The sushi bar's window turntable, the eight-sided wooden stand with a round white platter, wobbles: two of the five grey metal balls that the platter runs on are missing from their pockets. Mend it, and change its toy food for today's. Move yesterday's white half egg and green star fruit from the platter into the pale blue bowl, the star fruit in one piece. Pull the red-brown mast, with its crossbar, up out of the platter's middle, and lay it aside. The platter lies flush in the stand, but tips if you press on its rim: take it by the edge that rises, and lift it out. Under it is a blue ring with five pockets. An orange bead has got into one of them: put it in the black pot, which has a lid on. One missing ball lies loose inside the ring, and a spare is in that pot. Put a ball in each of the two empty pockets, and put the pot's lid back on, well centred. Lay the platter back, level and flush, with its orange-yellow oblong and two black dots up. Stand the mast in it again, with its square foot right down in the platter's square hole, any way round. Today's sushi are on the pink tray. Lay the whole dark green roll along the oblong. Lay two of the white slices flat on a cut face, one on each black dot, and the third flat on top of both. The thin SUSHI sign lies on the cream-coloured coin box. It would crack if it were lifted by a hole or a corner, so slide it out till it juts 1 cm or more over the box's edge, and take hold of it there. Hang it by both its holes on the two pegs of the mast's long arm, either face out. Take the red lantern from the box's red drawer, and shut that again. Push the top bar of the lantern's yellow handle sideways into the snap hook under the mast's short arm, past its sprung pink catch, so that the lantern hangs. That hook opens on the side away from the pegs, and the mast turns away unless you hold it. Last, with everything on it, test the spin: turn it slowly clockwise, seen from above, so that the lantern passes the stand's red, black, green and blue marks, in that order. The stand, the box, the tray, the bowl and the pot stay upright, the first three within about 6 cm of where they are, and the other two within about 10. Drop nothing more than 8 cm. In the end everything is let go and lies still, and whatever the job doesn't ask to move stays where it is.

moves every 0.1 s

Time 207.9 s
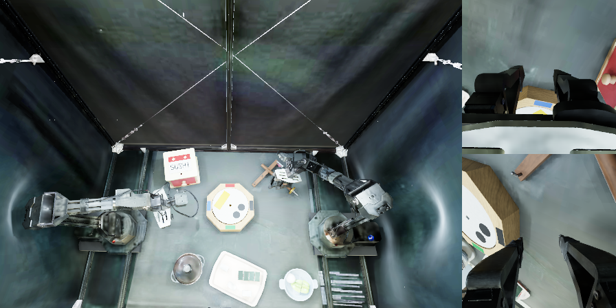C564 R553794350449584482584553513041 L440774316519598505471501596035

R505500515499482487500 L496509499500500504500
R505500515500482486500 L496509499499500504500
R504500514500482486500 L497509499499500504500
R502500513501482486500 L497509499499499504500
R503500513502483485500 L497508499499499503500
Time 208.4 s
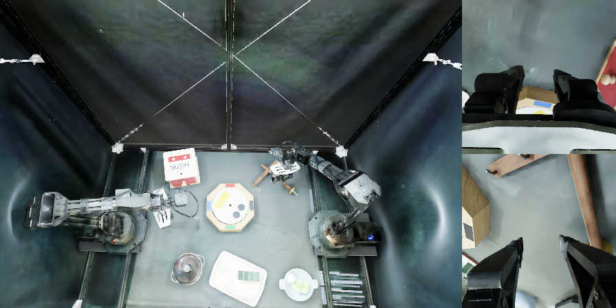C564 R558795355476593471587534535041 L440774316519598505471501596035

R503500512502483485500 L497508499500500503500
R502499513502484485500 L497509499500500503500
R502499513502485485500 L496509499499500504500
R502499512503485484500 L496509499499500504500
R502499512503485484500 L497509499499500504500
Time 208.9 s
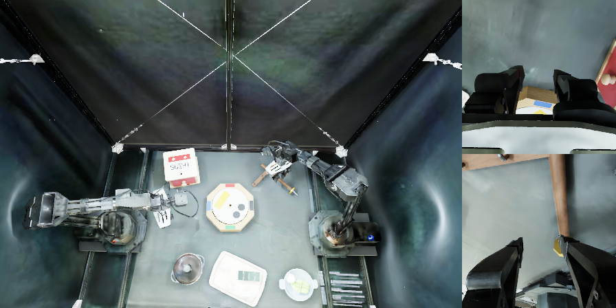C564 R562796359506595471582512557041 L440774316519598505471501596035

R501499512503486484500 L496509499500499504500
R498498509503491490500 L496509499500500504500
R498498508503492491500 L496509499500500504500
R498498508503492491500 L497508499499500503500
R498498508503492490500 L497509499499500503500
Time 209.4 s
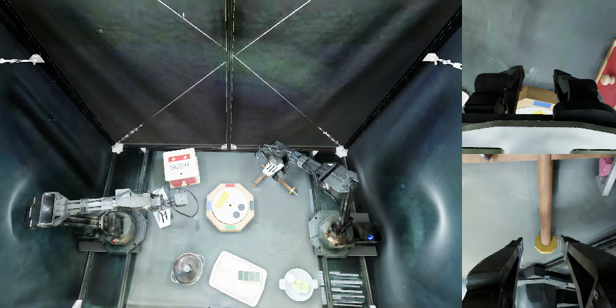C564 R565797362527593475572497569041 L440774316519598505471501596035

R496497507502494493500 L497509498499500504500
R497498505502498496500 L496509499500500504500
R498499502 L496509499500500504500
R498499502 L496509499499500504500
R497499501 L497509499499500504500
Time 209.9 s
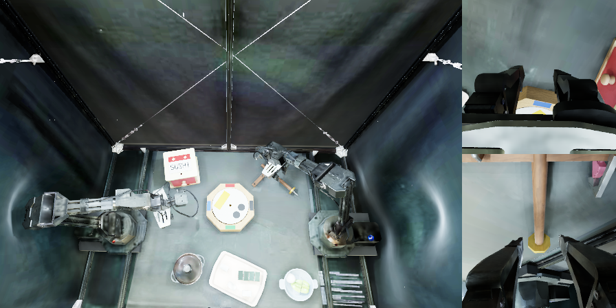C564 R566797363533592478569492572041 L440774316519598505471500596035

R498499501 L497509498499500503500
R497498500 L497509499499500503500
R497498499 L497509499499500503500
R497498500 L496509499500500504500
R498498500 L497508499500500504500
R497498500 L496509499500500504500
R497498500 L496509499499500504500
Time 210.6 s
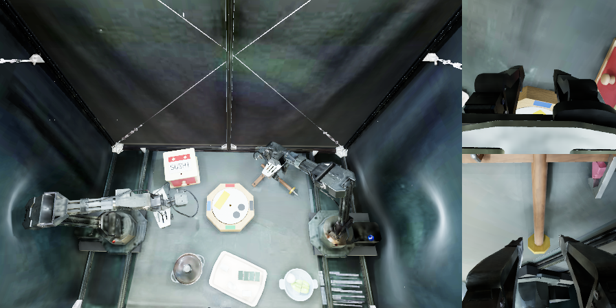C564 R566797363533592478569492572041 L440774316519598505471501596035

R497498500 L496509499499500504500
R496497500 L497509498499500503500
R497498500 L497509499499500503500
R497498500 L497509499499500504500
R496498500 L496509499500500504500
R497498500 L496509499500500504500
R497497501 L497509499500500504500
R496497501 L496509499499500504500
R498498501 L496509499499500504500
R497498501 L497509499499500504500
R497498500 L497509499500500503500
R496498501 L497508499500500503500
R497497501 L496509499499500504500
R497498500 L496509499499500504500
R497498501 L497509499499500504500
R497498501 L497509499500500503500
R497498501 L497508499500500503500
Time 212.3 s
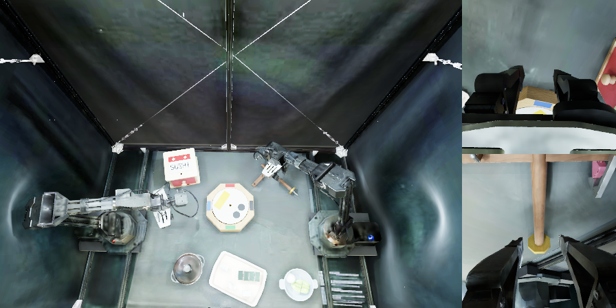C564 R566797363533592478570492571041 L440774316519598505471501596035

R497498501 L497509499500500504500
R497498501 L496509499499500504500
R497498501 L496509499499500504500
R498499501 L497509499499500504500
L496509499500500504500
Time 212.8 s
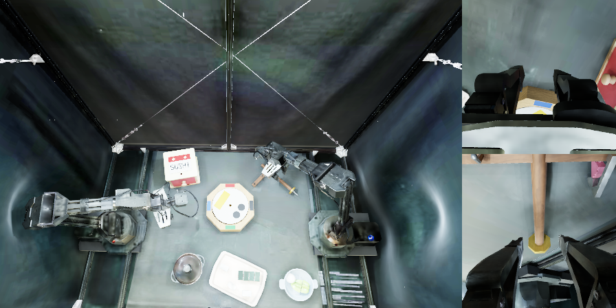C564 R565797363533592478570492571041 L440774316519598505471501596035

L497508499500500503500
L497508499500500503500
L496509499499499504500
L496509499499500504500
L496509499499500504500
L497508499499499503500
R503508499499500498500 L497509499500500503500
R507515497499500497500 L497509499500500504500
R509520495 L496509499500500504500
R511522494 L496509499499500504500
R509516494 L496509499499499504500
